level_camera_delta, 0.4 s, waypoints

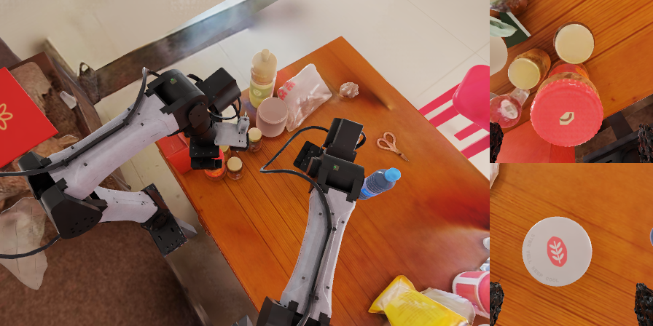R 203 644 220, 22 90 37, 85 1 -53, 90. L -78 617 250, 12 99 -1, 2 -1 -100, 91. Camera 796, 0 94 33, 100 0 0

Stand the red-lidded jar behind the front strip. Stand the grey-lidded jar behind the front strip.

R501512514502500498499 L485512498501501504501
